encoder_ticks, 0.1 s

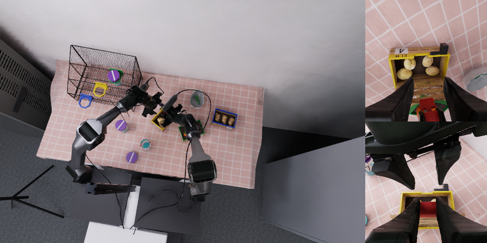R joints 16 95 -55 65 32 -93, 355 -71 147, 37 61 -71, 86 -51 0, 21. L joints -36 124 -111 -11 67 -95, 378 -25 130, 9 -27 -96, 86 -46 21, 41. Camera -6 -209 1212, 29 4 -96, 14 -99 1
2231,3134,1424,2787,2409,988,21,1634,3455,790,1925,2810,972,41

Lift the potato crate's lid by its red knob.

2223,3134,1425,2790,2413,976,0,1627,3480,766,1925,2814,987,40
